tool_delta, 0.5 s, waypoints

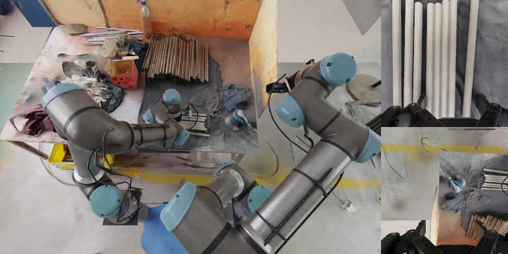R 343 626 480, 0 88 47, -100 0 1, 87. L -88 1056 549, 0 100 0, -8 0 -100, 88. Camera 1061, 0 89 46, 100 1 0

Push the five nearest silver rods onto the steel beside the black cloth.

L500511498500500501480
